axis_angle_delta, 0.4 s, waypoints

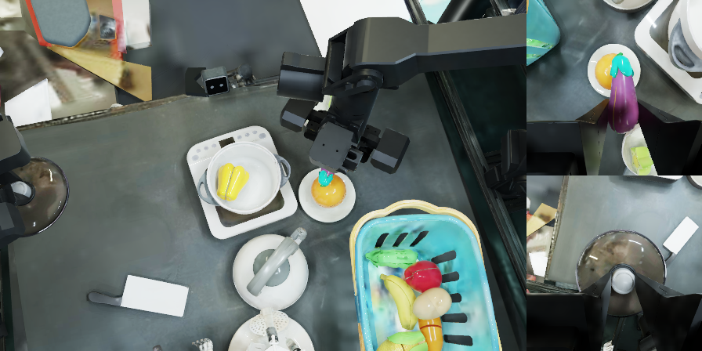R -139 -299 188, -4 22 -98, 97 22 1, 23. L -99 162 96, 18 -7 -98, -69 -72 -8, 27. Camera 119 -29 781, -30 9 -95, 27 96 1

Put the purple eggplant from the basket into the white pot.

right position: 0.0 0.0 0.0; gripper: 1.6
left position: 0.2 -9.8 3.1; rotation: 0.27 -0.05 -0.96 15.7; gripper: 2.3
